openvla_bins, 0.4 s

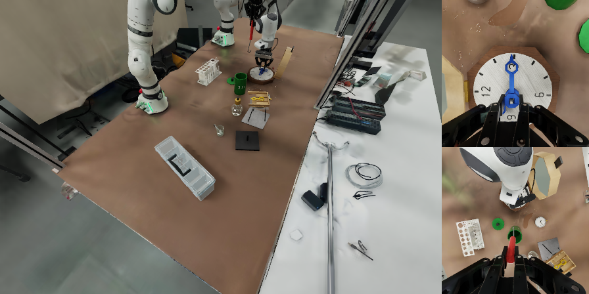R 182 -706 1000, 1 57 82, 74 55 -39, 16. L 324 -615 1376, 2 56 83, -94 -27 20, 30. Camera 857, -2 -57 -82

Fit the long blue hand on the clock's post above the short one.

128 128 128 128 128 128 0 128 130 132 128 128 128 1
